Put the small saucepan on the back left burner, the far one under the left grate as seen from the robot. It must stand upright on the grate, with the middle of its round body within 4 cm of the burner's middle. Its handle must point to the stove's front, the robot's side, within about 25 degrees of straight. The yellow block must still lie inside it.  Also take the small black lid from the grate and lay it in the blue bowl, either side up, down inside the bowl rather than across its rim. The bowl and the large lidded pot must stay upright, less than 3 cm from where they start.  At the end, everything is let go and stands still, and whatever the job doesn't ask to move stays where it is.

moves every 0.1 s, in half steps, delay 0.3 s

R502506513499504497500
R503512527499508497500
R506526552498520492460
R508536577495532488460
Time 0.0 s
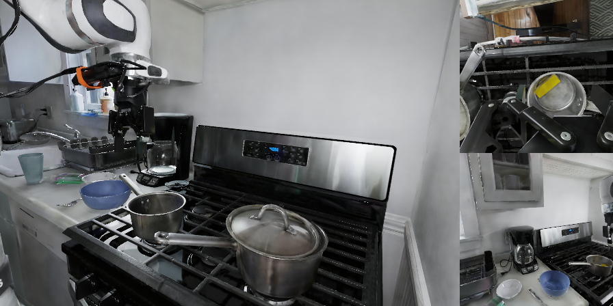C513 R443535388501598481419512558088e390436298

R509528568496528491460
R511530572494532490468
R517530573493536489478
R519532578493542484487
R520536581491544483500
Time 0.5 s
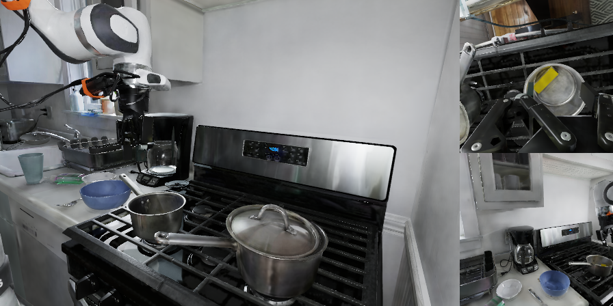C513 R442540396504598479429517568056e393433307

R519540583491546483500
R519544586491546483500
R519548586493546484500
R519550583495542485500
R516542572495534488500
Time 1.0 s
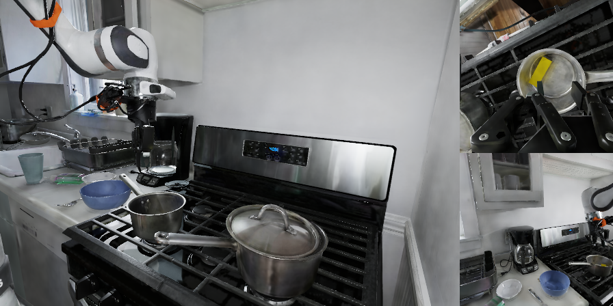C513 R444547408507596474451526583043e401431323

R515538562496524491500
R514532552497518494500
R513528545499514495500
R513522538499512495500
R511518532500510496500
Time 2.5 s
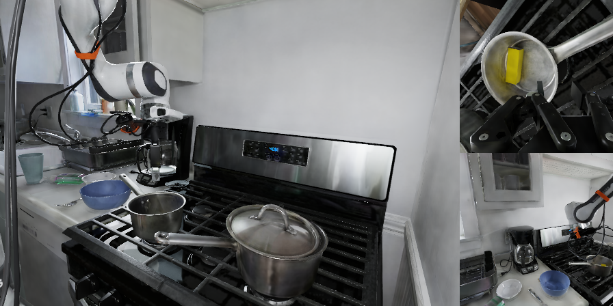C513 R446561424507595468475533591043e416435346

R504498509
R504500505
R503500502
hold
hold
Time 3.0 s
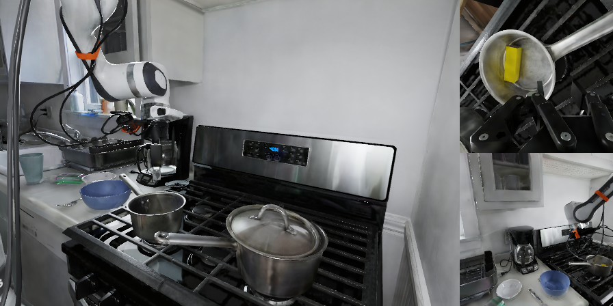C513 R447561425508595469476532591043e416435346

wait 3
R499514495
R499528490
R501554482500496500500
R503576472
R502564473
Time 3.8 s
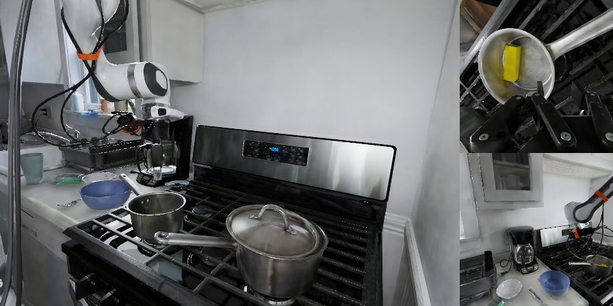C513 R447562425508595469476532591043e417435347

R502556473
R504548477
R505536480
R504528481
R504518486
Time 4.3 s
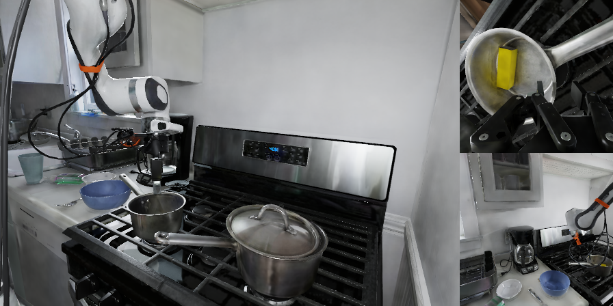C513 R447573423508595468474533591043e420437350

R503512488
R504508489501500498460
R504506489501500498460
R504506489501500498460
R503504488500500500468
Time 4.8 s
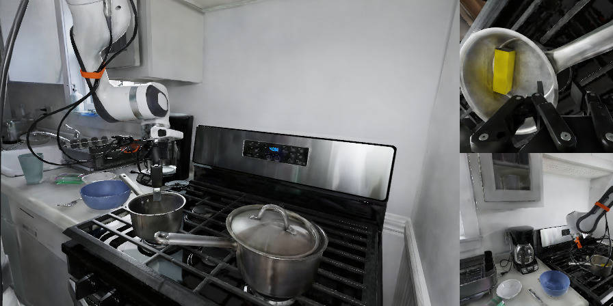C513 R447576422508595468474533591041e421437352

R503504488500500500478
R501502491500500500488
R500500493500498500493
R500500493500498500493
R500494493500498500493
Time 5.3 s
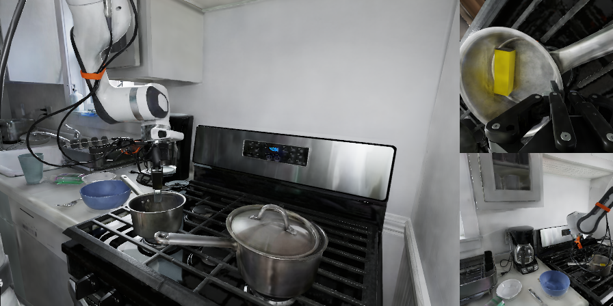C513 R448577421508595469474532591007e421437351

R500486493
R500472493
R499456495
R498446496
R497436498
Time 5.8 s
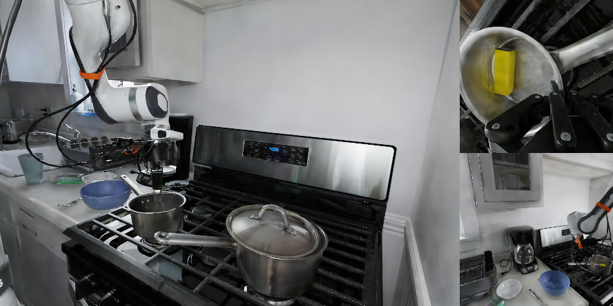C513 R448577421509595469474532591007e420437351

R495440497
R495448497
R493458496
R490466497
R490470497
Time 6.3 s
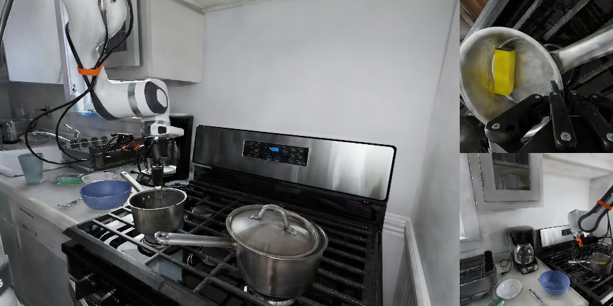C513 R449573421510595470474531591007e419436349

R490470497
R494470499
R496476502
R500484504
R500496504
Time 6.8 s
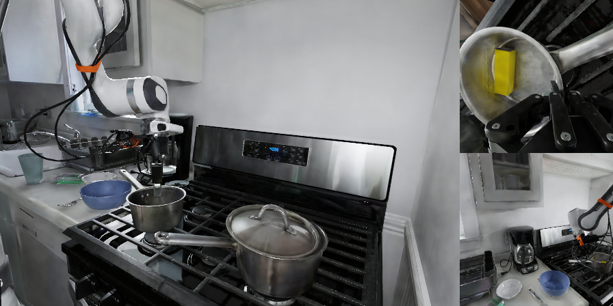C513 R448570420509595469474532591007e418435347

R500504504
R501508503
R501508503
R501508503
R501506503
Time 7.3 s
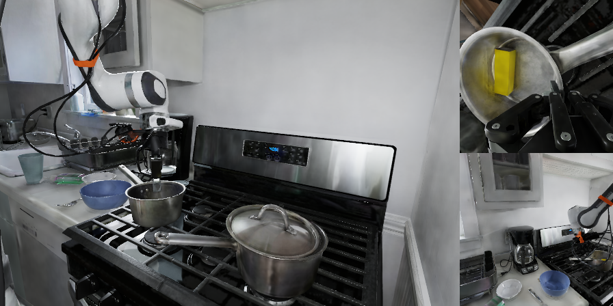C513 R448568420509595469473532591007e416435346

R501506503
R502504504
R502502504
hold
hold
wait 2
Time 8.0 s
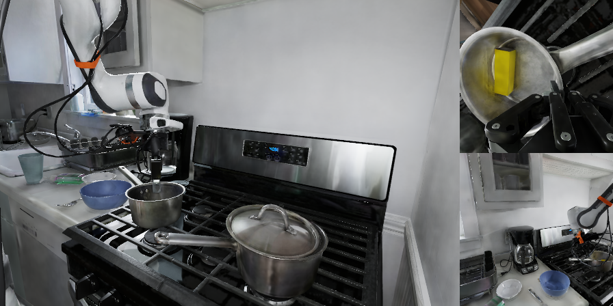C513 R448568420508595469473532591007e417435347

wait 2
R502500504501492498493
R507500509500484500493
R513500517500470500493
R518500525500458500493
R523502532501448498493
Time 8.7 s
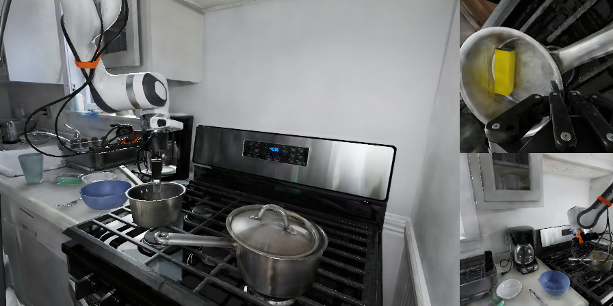C513 R448568421509595469472532590007e417435347

R523504536503444499493
R523506539503442499493
R523506539502442501493
R522506541502440501493
R522504541503440502493
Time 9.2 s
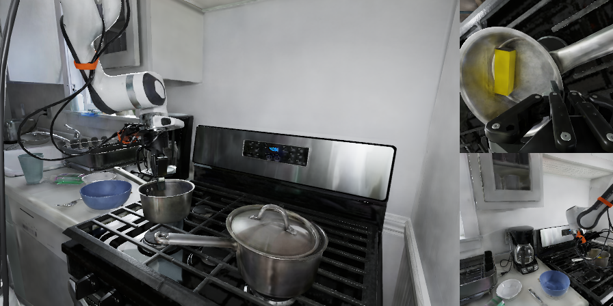C513 R451568425517595472448533579007e418435348

R521504543503440502493
R522504541504440500493
R522504541503438499493
R523504539503438499493
R522504538503438499493
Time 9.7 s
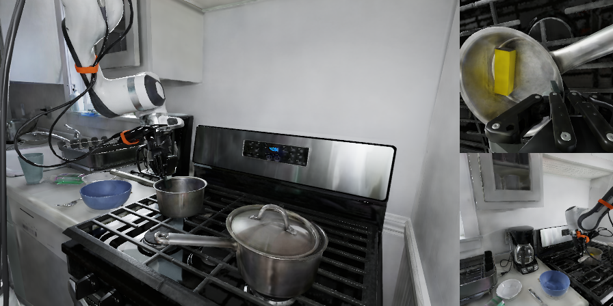C513 R454568431524595479423531556007e418436349

R522504538503440502493
R522502538503440502493
R522502538504438500493
R522502538504438500493
R519502539504438500493
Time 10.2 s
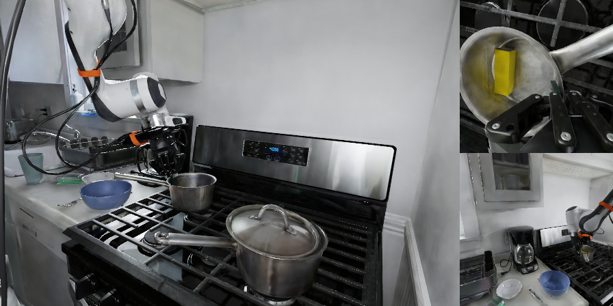C513 R458569437528595489408530525007e420436350

R518502536504438500493
R517502538504438500493
R517502538504438500493
R516504540506438501493
R515506537507442500493
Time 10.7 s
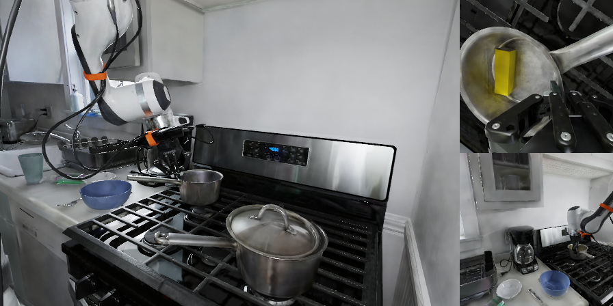C513 R462569443529596499405529492007e422437350

R514506536507448500493
R510512531507458500493
R504518528507466500493
R500522523507476500493
R500524521507484500493
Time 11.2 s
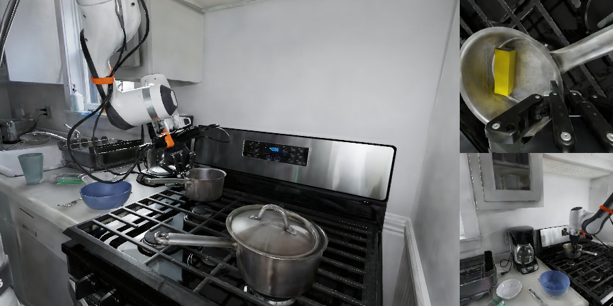C513 R465570448527596508411527462007e425438351

R499520518507490500493
R499516518507492500493
R500512516508494498493
R500510516508496498493
R500508516508496498493
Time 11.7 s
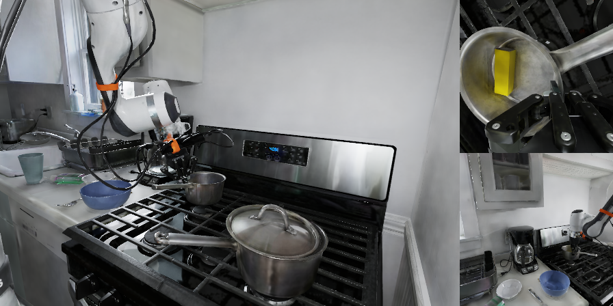C513 R465575448525596509415526455007e427440353

R495510516510498499493
R494510515509498501493
R492512514509498501493
R491512511507498500493
R491512511507498500537
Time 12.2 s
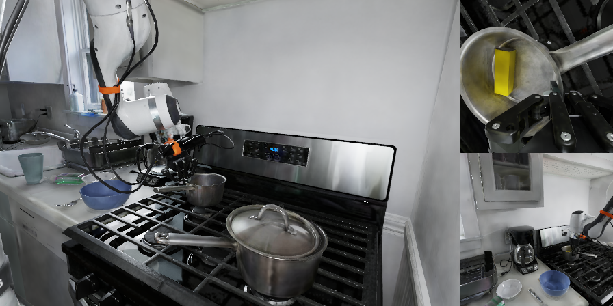C513 R466576448526596510415528454007e428440354

R491512511506498501537
R491512511506498501535
R489514510506498501526
R487516506505498503517
R486516504503500502508
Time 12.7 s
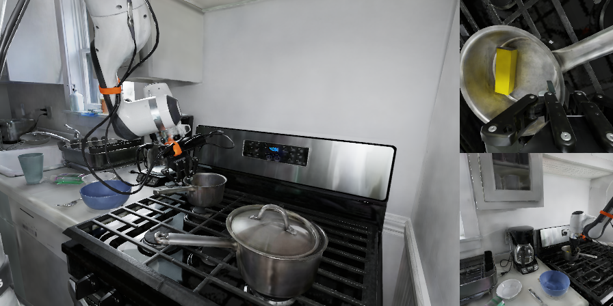C513 R466576449527596510416529454027e429441355

R488514500
R492510498
R496504495
R500498496
R502496497
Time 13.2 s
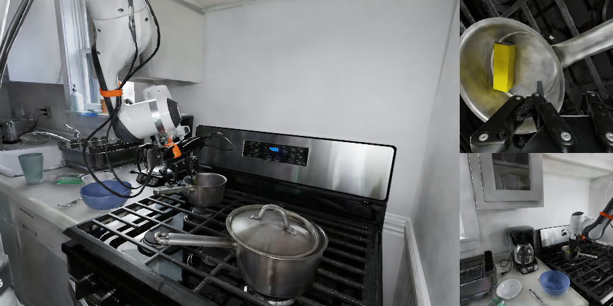C513 R465578450526596512416529455044e429441356

R502496497
R501496498
R501496498
R501496498
R501496498
R501496498
R501496498
R499496497
R499498497
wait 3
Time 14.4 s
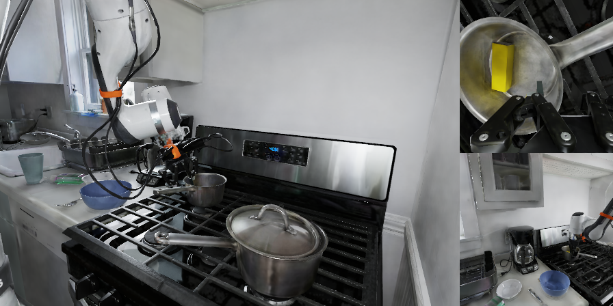C513 R465578450526596513416529455044e429441355

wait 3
R497482498
R491466495
R479430492499498502500
R469398486497498505500
R463404511492494509506
R461420535489490515506
R463448550487490518500
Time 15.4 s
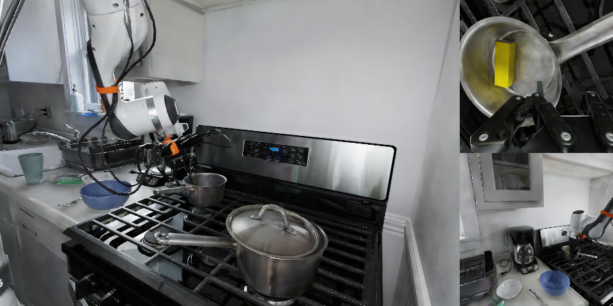C513 R463571451525596514415529456044e426439353

R468480574484488523500
R474504591484488528500
R474520603484486530500
R476544611484486530500
R479558611486488531500
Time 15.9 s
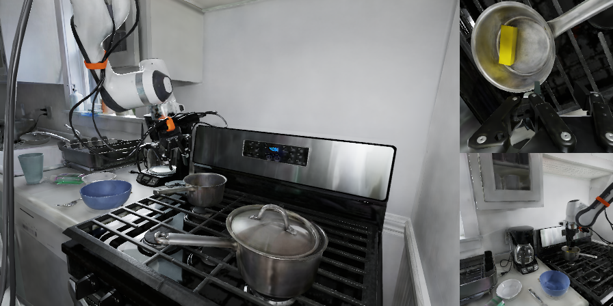C513 R457558457519598508415521451050e422438351

R482564605487490530500
R486552582490492524500
R490550568493492519500
R492546558495494516500
R491542551496494511500
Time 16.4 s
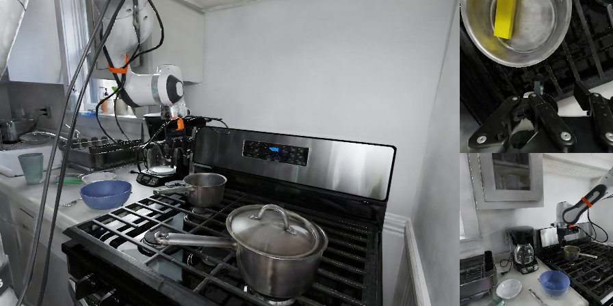C513 R454564471507600502416507446050e431446363

R493538544497494510500
R496536539496494507500
R500532532496496507500
R504532528497496505500
R505530526497496505500
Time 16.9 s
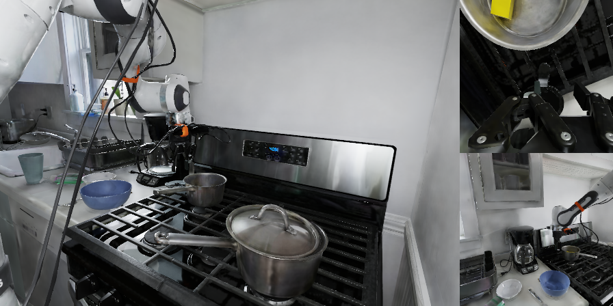C513 R453570478502600501416502445050e436453370

R506532525496496502500
R505530524496494502500
R502526520496494502500
R502520517496494502500
R504516514496496502500
